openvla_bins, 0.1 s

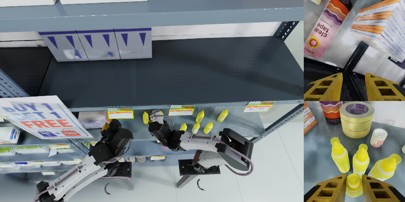R 12 108 966, -31 -40 86, 93 -34 18, 20. L -213 107 889, -35 -61 71, -70 68 24, 31. Camera 984, -1 -52 -85

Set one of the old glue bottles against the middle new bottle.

128 128 129 128 128 128 19 128 128 128 128 128 128 84
